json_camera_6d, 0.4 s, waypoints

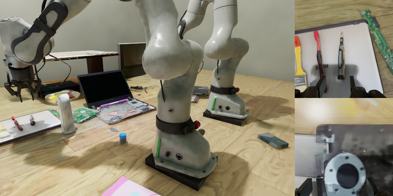R 219 -71 1433, 0 95 32, 27 -31 91, 88. L -561 2 873, -16 82 55, 83 -19 52, 42. Camera 437, 0 -95 -32
{"right": {"position": [0.219, -0.071, 1.433], "rotation": [-0.962, -0.088, 0.259, 0.274, -0.307, 0.911], "gripper": 0.088}, "left": {"position": [-0.561, 0.002, 0.873], "rotation": [-0.530, -0.540, 0.654, 0.833, -0.185, 0.522], "gripper": 0.042}}

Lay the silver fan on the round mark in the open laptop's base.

{"right": {"position": [0.218, -0.061, 1.445], "rotation": [-0.963, -0.090, 0.254, 0.269, -0.309, 0.912], "gripper": 0.088}, "left": {"position": [-0.561, 0.002, 0.873], "rotation": [-0.531, -0.539, 0.654, 0.832, -0.186, 0.523], "gripper": 0.041}}
